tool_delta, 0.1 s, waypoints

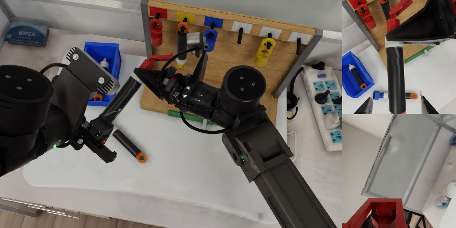R -51 461 284, -88 5 46, 22 91 34, 26. L -111 433 209, 43 66 61, 75 11 -65, 49. Camera 817, 0 91 41, 100 0 0

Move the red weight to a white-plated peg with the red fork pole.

R501492502503499498474 L500500501500500499501
